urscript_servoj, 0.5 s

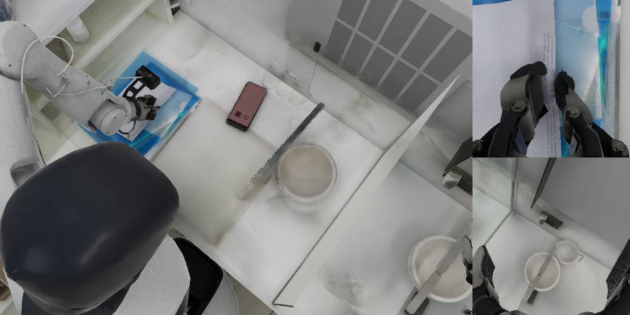R joints -62 30 93 -81 18 -37 45, 462 -500 551, 87 23 -43, 39 -85 35, 120. L joints 131 56 -87 -123 -59 15 26, 403 337 52, 59 1 -81, 1 -100 -1, 8. Camera 133 -208 1200, 25 20 -95, 62 -78 0
servoj([-1.0876, 0.5174, 1.6180, -1.4145, 0.3147, -0.6448, 0.7798]) # right
rq_move(0) # right
servoj([2.2930, 0.9714, -1.5250, -2.1506, -1.0331, 0.2533, 0.4455]) # left
rq_move(238) # left

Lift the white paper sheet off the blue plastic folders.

servoj([-0.9274, 0.5102, 1.5363, -1.5315, 0.3375, -0.5921, 0.8445]) # right
rq_move(87) # right
servoj([2.1947, 0.9711, -1.4667, -2.1773, -1.0138, 0.2259, 0.3968]) # left
rq_move(255) # left
